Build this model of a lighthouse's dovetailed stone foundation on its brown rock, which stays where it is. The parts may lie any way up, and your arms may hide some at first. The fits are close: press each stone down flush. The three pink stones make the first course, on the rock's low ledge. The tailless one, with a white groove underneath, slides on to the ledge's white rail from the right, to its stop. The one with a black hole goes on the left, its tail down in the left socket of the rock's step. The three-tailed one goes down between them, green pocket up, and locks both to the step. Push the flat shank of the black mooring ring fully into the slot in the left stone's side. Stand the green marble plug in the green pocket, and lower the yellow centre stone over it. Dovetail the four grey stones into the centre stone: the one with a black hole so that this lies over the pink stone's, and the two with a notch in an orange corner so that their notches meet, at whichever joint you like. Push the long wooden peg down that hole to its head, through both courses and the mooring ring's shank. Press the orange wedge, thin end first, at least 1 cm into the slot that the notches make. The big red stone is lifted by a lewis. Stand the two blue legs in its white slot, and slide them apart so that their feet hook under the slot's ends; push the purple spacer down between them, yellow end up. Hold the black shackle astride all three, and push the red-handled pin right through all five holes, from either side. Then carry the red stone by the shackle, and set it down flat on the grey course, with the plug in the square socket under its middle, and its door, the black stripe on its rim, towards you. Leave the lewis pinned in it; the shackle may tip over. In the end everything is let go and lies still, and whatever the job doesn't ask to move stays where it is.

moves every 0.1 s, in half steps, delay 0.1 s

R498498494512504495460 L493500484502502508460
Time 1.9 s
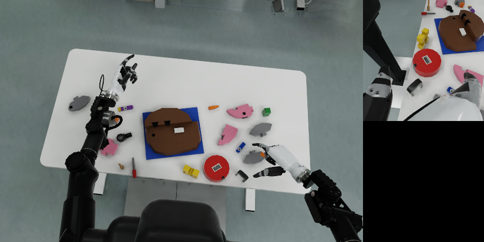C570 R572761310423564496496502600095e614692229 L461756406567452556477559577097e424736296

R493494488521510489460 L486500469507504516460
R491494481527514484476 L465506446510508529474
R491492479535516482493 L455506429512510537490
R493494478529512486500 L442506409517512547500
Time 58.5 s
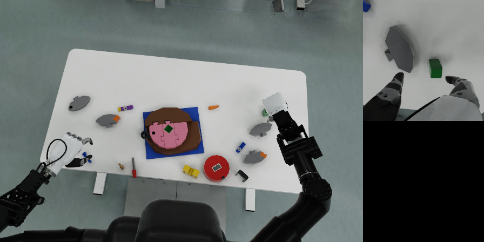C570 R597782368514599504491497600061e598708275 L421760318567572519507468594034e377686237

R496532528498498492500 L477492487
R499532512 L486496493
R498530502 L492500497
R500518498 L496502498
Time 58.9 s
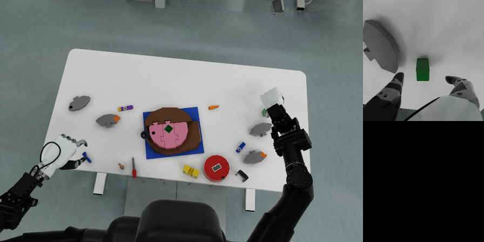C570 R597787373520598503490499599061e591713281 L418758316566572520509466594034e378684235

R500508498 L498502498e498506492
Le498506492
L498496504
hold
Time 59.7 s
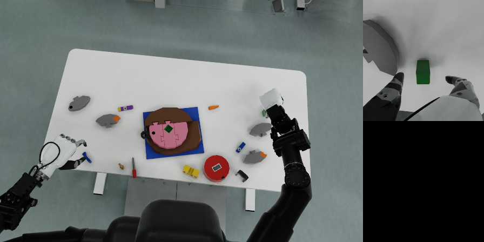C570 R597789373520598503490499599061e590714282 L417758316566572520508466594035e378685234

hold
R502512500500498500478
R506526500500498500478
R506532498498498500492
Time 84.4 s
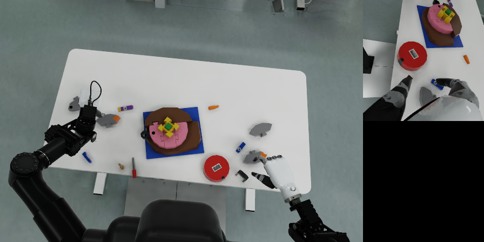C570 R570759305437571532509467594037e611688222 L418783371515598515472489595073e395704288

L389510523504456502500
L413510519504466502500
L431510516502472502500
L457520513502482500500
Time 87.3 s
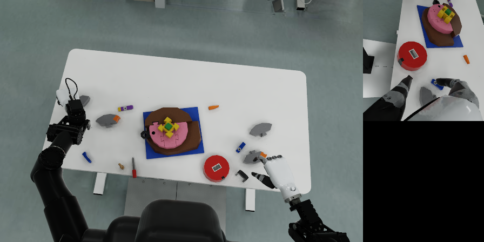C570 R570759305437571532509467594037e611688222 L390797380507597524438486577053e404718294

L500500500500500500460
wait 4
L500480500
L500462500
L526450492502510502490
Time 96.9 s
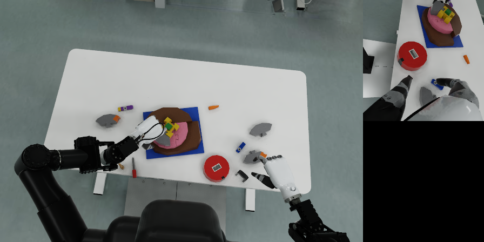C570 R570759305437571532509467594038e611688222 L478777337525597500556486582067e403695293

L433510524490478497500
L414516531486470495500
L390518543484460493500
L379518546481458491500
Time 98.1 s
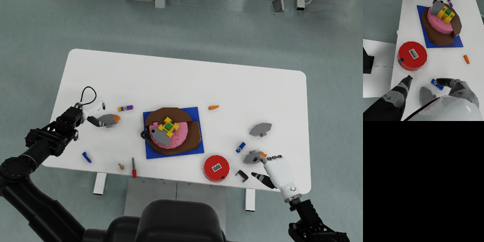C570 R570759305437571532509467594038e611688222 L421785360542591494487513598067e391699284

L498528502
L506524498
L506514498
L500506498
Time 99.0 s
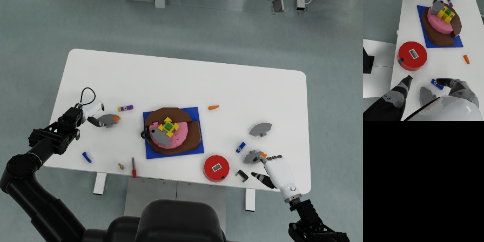C570 R570759305437571532509467594038e611688222 L421792361543590494483515597067e392702286

L512528497
L510522497
L510518497
L504512498
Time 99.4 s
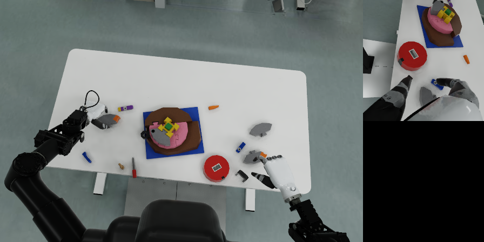C570 R570759305437571532509467594038e611688222 L423796360543590494483515597067e394705288

L500506500
hold
hold
hold
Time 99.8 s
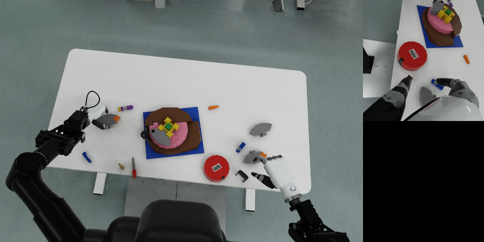C570 R570759305437571532509467594038e611688222 L423797360543590494483515597067e394706288

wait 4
L502500500500500502460
L502500500500500502460
L500498500500500500460
L498498500500500500460
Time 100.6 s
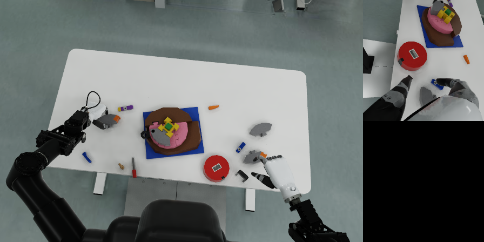C570 R570759305437571532509467594038e611688222 L423798360543590494483515597053e394706288

L498500500500500500460
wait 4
L500482500
L500466500
L508442505502504500490
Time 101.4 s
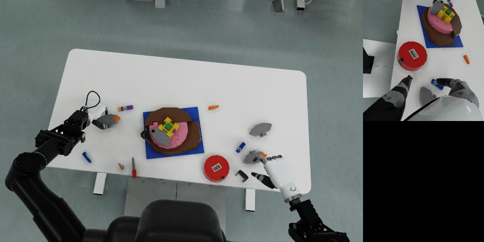C570 R570759305437571532509467594038e611688222 L423796360542590493483515597053e394704288

L517428509502506500490
L535410520504512500490
L548402523506516498490
L570404528506524498490
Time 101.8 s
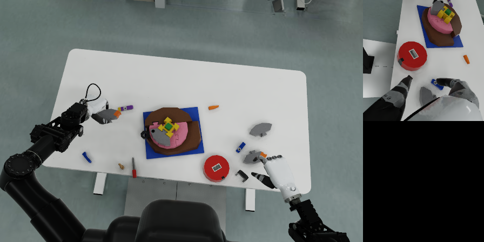C570 R570759305437571532509467594038e611688222 L426784361542591491488516598053e393698286

L582412529506528500490
L604444528506536500490
L618474525504540498490
L625496514500540500490
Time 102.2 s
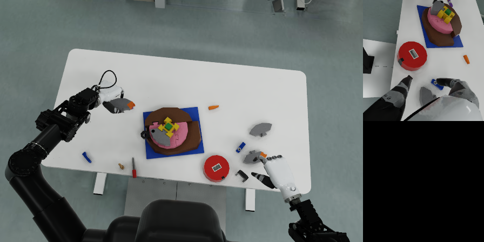C570 R570759305437571532509467594038e611688222 L445767367540590485512511599053e401693290

L627500508502540500490
L628500496500542500490
L626500488498540502490
L619504481498536502490
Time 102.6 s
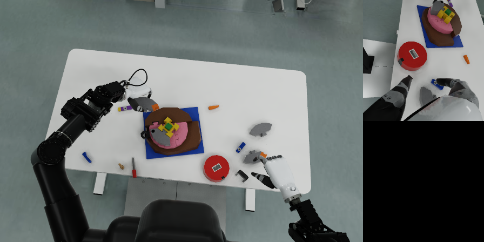C570 R570759305437571532509467594038e611688222 L470767368533591474539512591053e415695299

L613508475498534500490
L587516477498528500490
L567524478498520502490
L545526483498514502490
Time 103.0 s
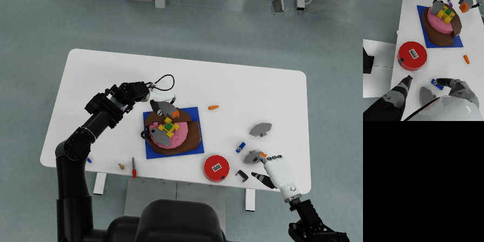C570 R570759305437571532509467594038e611688222 L489768364526590466558513580053e429699303

L535522484498512500490
L523518491498508500490
L517514491
L510508495
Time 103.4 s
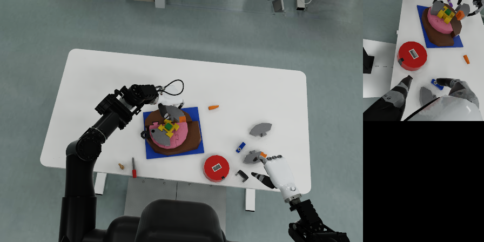C570 R570759305437571532509467594038e611688222 L495772362523590464563514576053e435702304

L504504498
hold
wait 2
L500516500
L498528500
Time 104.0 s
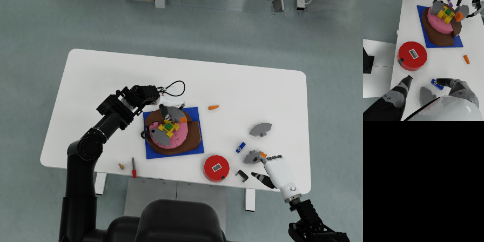C570 R570759305437571532509467594038e611688222 L496773361523590463564514576053e436702304

L498532498
L498528500
L500520500
L500516498
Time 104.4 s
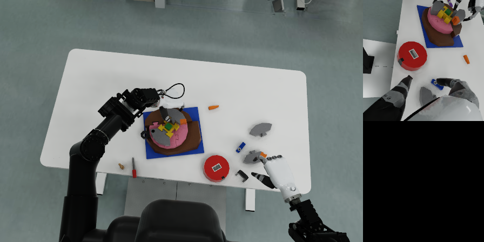C570 R570759305437571532509467594038e611688222 L496778361523590463564514576053e436705304

L500514498
L498516500
L498512500
L498506498
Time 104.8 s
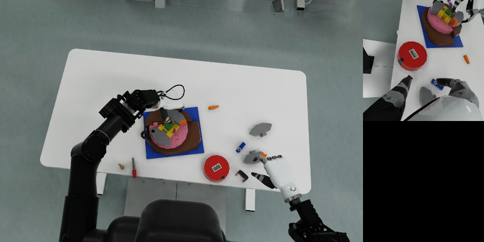C570 R570759305437571532509467594038e611688222 L496781361524590463564514576053e437707304

hold
hold
L500502498498500500521
L500502498498500500521
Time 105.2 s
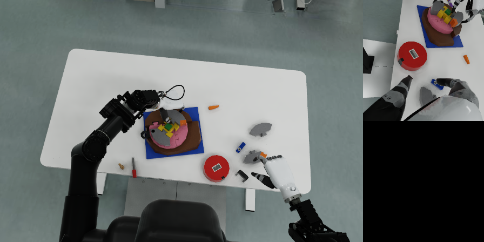C570 R570759305437571532509467594038e611688222 L496781361524590463564514576053e437707304

L500502498500500500518
L500500500500500500505
L498498502
hold
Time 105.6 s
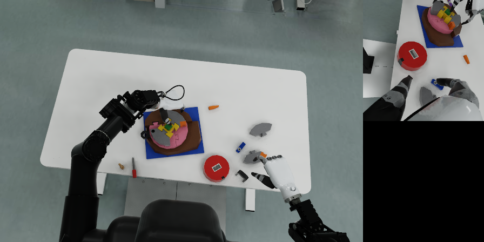C570 R570759305437571532509467594038e611688222 L496781361524590463564514576066e437708304

hold
L500486496
L498470496
L481468481
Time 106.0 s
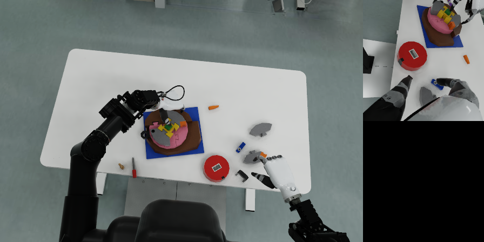C570 R570759305437571532509467594038e611688222 L496780360523590462564515575066e435706304

L465474460
L457484455
L459488458
L472504472
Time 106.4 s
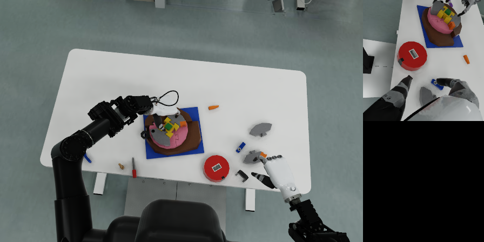C570 R570759305437571532509467594038e611688222 L490777352523590462564515575066e425699302

L483514487
L494520496
L498522500
L500520502
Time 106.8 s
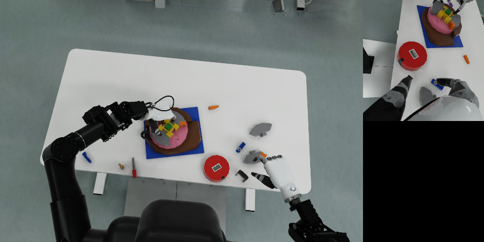C570 R570759305437571532509467594038e611688222 L487779349523590463564515576066e420699301

L500520500
L500510500
L498506500
L498506500
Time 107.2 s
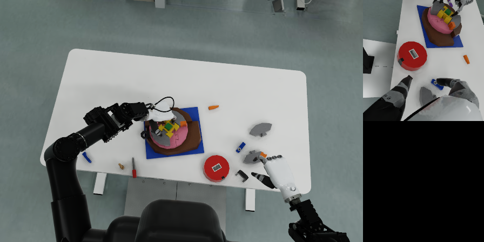C570 R570759305437571532509467594038e611688222 L487781349524590463564514576066e420700301

L498506500
L498506498
L496506498
L496506498
L498506498
L498506498
L496506500
L496506500
L498506498
L498506498
R506514508499496488532 L498488498
R513528517497494478532 L498472498
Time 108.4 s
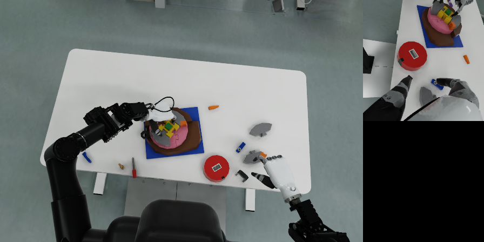C570 R570759305439573531508467594046e612688222 L487781349524590463564514576067e420700301

R524548533494492464515 L477456491504496496500
R533564542491490452500 L459448485507490492500
R537576552491488446500 L426456473511482485500
R538584558490486440500 L407462462515478481500
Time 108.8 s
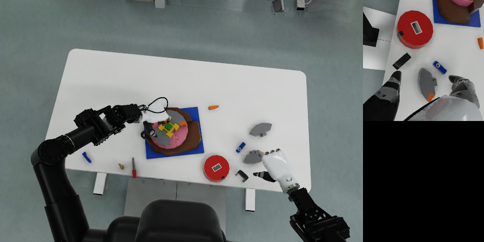C570 R575769310457587524495471596068e613690226 L482776346526590465562513578067e414695298

R527572550491488450500 L389468455515474481500
R515556541492490462500 L387470451515472479500
R508544526495494478500 L387470451515472479500
R499536518499496490500 L385472453515472481500
